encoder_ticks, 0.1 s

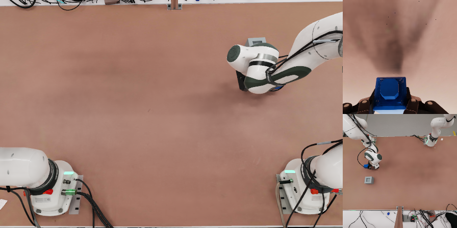R joints 13 24 15 -130 -52 115 -27, 432 67 59, 0 -70 -71, 100 4 -3, 47. Camera -94 546 1042, 36 1 -93, -2 -100 -2
2192,2321,2220,566,1456,3358,1744,47

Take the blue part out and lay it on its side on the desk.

2213,2383,2205,622,1428,3333,1786,7
